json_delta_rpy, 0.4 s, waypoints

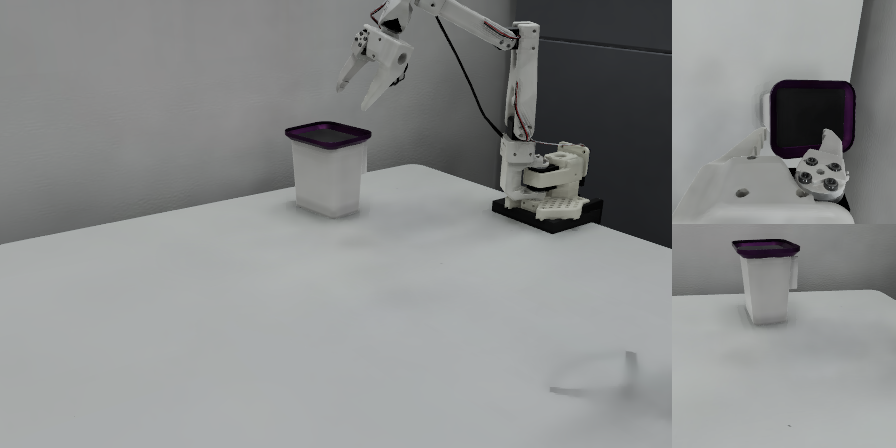R 197 -145 169, 31 -23 -92, 14 -95 29, 45. Camera 738 603 340, -52 -77 -35, -83 56 0

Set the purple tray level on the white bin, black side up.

{"arm": {"position": {"x": -0.4, "y": 2.2, "z": 0.0}, "rotation": {"roll": 0.1, "pitch": 0.2, "yaw": 0.3}}}
